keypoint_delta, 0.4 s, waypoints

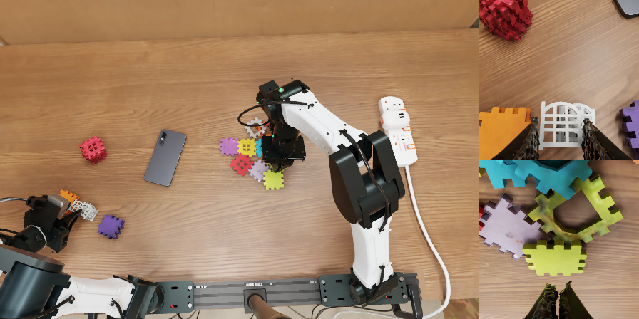R 89 849 273, -4 94 -33, 100 4 0, 0. L -423 840 159, 33 67 66, 87 6 -49, 27. Camera 908, -1 94 33, 100 1 0

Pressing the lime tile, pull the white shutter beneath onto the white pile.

R500500501500500498500500498 L507513498503496500513501494
